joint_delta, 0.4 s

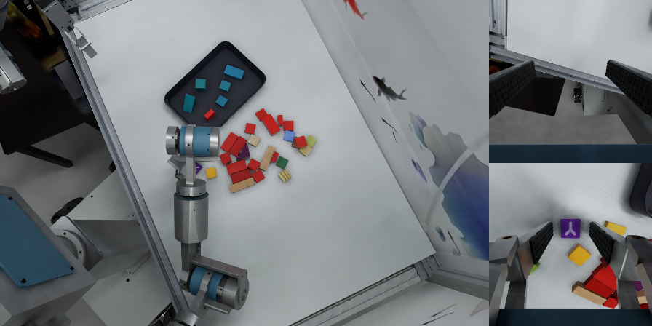R joints 147 -102 -127 -63 27 114 -55, 393 -44 25, 0 1 -100, 99 14 0, 52. L joints -123 -80 110 -116 -33 141 -36, 412 390 159, -1 -1 -100, -5 -100 1, 92. Camera 379 -265 1096, 11 12 -99, 70 -71 0

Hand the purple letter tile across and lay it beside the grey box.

R497501499502498495499448 L496499500504499500500500
